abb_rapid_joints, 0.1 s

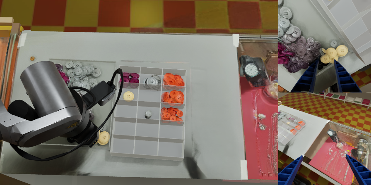R joints 57 -57 -93 -123 50 -76 61, 239 -410 223, 73 32 -61, 39 -92 -1, 102. L joints -116 70 -98 -112 -70 -70 -108, 352 141 43, 5 -7 -100, -70 -71 1, 37. Camera 126 19 888, 35 -2 -93, -6 -100 0
T_ROB_R: MoveAbsJ [56.6,-57.3,-93.4,-122.8,50.0,-76.1,61.5], vmax, fine, tool0;
T_ROB_R: g_MoveTo 102.2;
T_ROB_L: MoveAbsJ [-116.0,69.6,-97.6,-112.2,-69.9,-70.4,-108.0], vmax, fine, tool0;
T_ROB_L: g_MoveTo 36.6;

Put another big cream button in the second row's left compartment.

T_ROB_L: MoveAbsJ [-114.9,68.9,-98.7,-113.2,-72.1,-68.5,-109.1], vmax, fine, tool0;
T_ROB_L: g_MoveTo 37.3;
